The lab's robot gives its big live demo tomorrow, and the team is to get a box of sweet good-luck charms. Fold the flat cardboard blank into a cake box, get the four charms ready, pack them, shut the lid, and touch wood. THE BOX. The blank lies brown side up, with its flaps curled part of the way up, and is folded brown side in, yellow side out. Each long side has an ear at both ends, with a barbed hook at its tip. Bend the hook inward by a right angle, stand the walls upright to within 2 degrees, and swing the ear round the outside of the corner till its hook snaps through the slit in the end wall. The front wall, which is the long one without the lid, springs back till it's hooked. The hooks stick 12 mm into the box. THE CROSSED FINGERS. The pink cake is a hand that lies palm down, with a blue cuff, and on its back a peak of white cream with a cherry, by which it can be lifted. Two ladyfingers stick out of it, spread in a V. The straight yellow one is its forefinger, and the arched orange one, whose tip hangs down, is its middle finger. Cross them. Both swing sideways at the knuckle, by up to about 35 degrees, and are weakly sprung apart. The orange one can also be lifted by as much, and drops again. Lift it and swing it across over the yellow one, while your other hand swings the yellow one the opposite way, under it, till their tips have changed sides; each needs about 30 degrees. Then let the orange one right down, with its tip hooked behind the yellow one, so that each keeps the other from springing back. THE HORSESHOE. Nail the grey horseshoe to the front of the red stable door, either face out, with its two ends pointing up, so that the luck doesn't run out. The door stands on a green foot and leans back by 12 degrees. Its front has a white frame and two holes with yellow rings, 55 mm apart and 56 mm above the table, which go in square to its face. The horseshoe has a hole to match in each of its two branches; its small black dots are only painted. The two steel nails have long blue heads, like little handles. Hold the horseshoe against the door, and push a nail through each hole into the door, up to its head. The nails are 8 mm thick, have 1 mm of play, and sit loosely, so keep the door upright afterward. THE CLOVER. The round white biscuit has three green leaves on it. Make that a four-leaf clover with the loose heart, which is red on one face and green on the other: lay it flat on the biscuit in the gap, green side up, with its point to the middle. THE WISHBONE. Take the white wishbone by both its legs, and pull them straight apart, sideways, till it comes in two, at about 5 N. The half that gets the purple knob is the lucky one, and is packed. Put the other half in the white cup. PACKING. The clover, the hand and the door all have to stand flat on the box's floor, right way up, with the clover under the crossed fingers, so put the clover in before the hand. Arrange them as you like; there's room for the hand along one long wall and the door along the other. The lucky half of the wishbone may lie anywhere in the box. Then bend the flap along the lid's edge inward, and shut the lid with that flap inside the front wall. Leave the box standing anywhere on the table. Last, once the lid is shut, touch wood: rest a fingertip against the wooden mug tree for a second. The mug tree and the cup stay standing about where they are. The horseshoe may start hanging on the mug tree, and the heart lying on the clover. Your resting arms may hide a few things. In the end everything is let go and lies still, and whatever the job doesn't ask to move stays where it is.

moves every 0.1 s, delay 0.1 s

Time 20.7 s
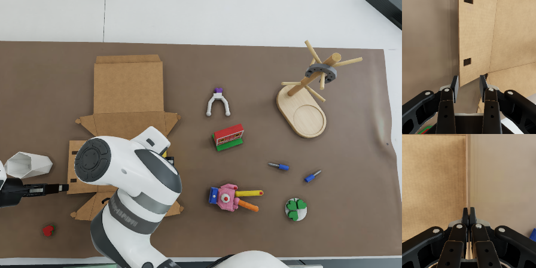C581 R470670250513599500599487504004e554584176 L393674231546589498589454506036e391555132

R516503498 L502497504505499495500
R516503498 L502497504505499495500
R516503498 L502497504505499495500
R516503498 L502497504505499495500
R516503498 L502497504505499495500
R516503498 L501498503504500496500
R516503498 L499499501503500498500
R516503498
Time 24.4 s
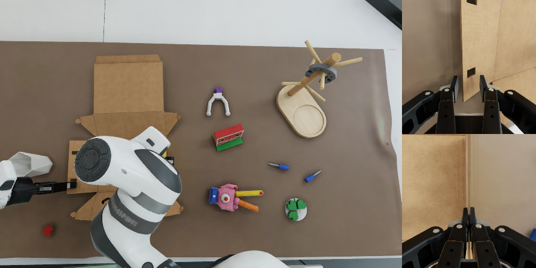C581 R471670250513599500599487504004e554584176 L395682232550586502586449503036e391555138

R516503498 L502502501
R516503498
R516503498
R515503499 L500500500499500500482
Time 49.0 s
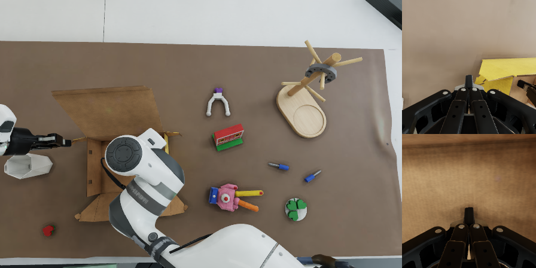C581 R451687252485599499599515503000e552591181 L397670266542591506590458514000e393558157

R500517504 L511500502
R500517504 L511500503
R500517504 L511500503
R500517504 L509500503
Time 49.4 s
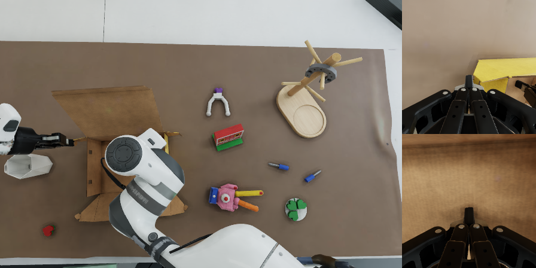C581 R451687252485599499599515503000e552591181 L400670267542591505590458514000e393558157

R500517504 L507500502
R500517504 L506500501
R500517504 L506500501
R500517504 L506500501
R500517504 L506500501
R500517504 L506500501
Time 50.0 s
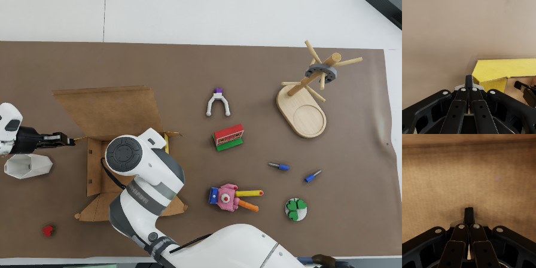C581 R451687253485599499599515503000e552591181 L400670267541591506590458515000e393558157

R500517503 L506500500
R500517503 L505500499
R499517503 L505501499
R499517503 L505501499
R499517503 L505501498
R499517503 L505501498
R499517503 L493501497
R499517503 L481501496
R499517503 L478501507
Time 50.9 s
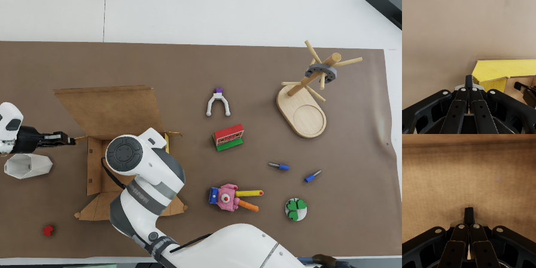C581 R451687253485599499599515503000e552591181 L400670268541591506590459515000e393558157

R499517503 L476500518
R499517503 L488499524
R499517503 L500498525
R499517503 L511498515
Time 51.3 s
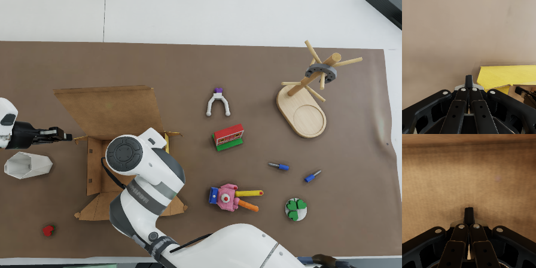C581 R451687253485599499599515503000e552591181 L397669272541591508590459516000e393559160

R499517503 L519497505
R499517503 L515496491
R499517503 L507495482
R499517503 L500495474
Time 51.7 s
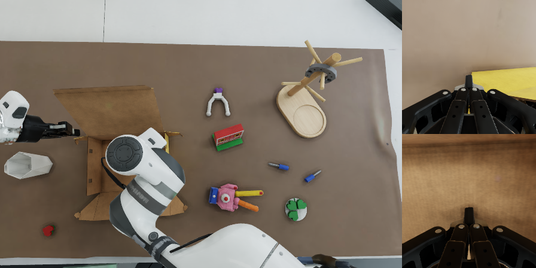C581 R451687253485599499599515503000e552591181 L404670275541591506590458514000e393560163

R499517503 L498495467
R499517503 L502493464
R499517503 L505492464
R499517503 L511492467
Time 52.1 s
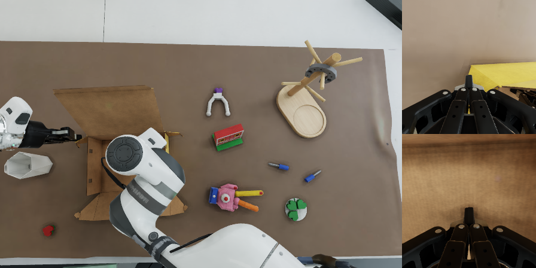C581 R451687253485599499599515503000e552591181 L405670270541591505590458514000e394559160

R499517503 L515493470
R499517503 L512494476
R499517503 L507494482
R499517503 L500483486
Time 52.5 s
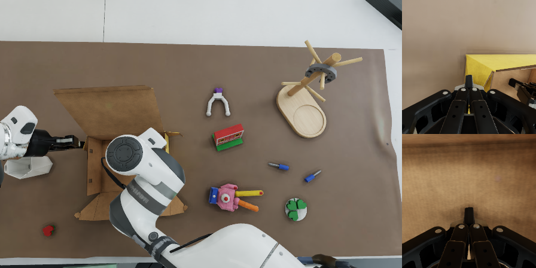C581 R451687253485599499599515503000e552591181 L409670265541591505590459514000e395558154

R499517503 L495471488
R499517503 L494466489502499500540
R499517503 L493464488502499501540
R499517503 L495470489504500507540
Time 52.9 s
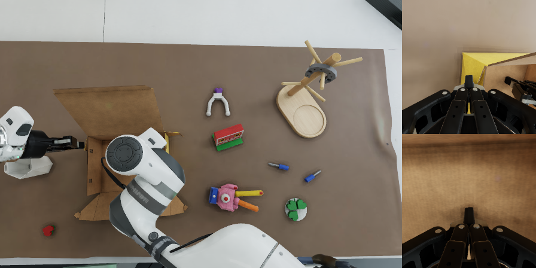C581 R451687253485599499599515503000e552591181 L409665264541591507590459514008e396557151

R499517503 L498479489506501513540
R499517503 L503488490508501518540
R499517503 L506495491509501521527
R499517503 L503498489507501515514
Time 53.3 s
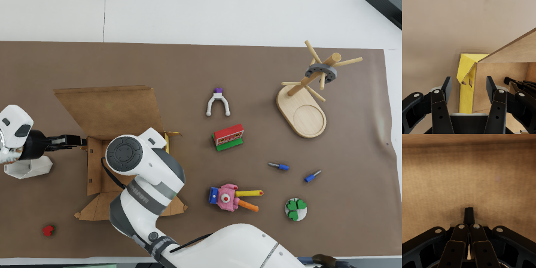C581 R451687253485599499599515503000e552591181 L411660265529595512595470511062e397556145

R499517503 L500498489507501514500
R499517503 L495499489507501514500
R499517503 L494498490507500514500
R499517503 L496498490507500514500
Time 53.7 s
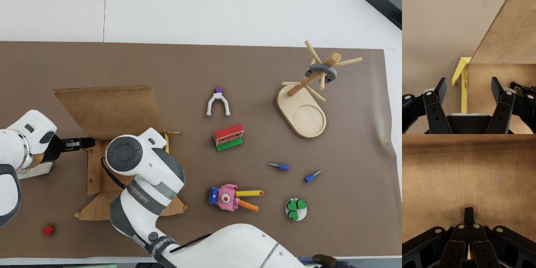C581 R451687253485599499599515503000e552591181 L414660265515597518598483508069e399555142

R499517503 L496498490507500515500
R499517503 L495498490507500515500
R499517503 L492497490505500511500
R499517503 L488496490503500507500
